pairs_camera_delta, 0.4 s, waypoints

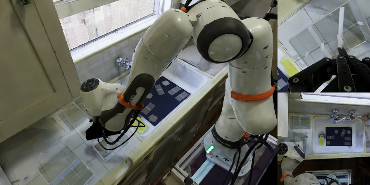R -158 209 863, 4 69 73, -98 17 -11, 1. Camera 868, 0 -69 -73

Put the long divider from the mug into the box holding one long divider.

position x=-15 y=+6 z=+5 rotation rx=-0.5 ry=-8.4 rz=-8.6 grip=-1
